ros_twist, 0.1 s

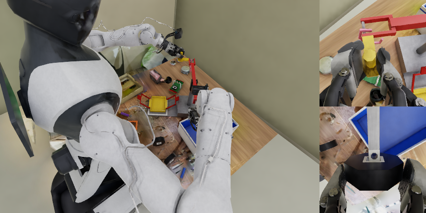R 372 -273 284, 24 27 -93, 76 -65 1, 79. L 621 127 277, 58 -66 -47, -73 -68 5, 16. Camera -6 -477 919, 35 47 -81, 80 -60 0

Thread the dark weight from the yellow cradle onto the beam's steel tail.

right_twist: {linear: {x: 0.018, y: 0.020, z: -0.001}, angular: {x: 0.00, y: 0.00, z: 0.00}}
right_gripper: {position: 0.038}
left_twist: {linear: {x: -0.004, y: 0.001, z: -0.003}, angular: {x: 0.00, y: 0.00, z: 0.00}}
left_gripper: {position: 0.011}
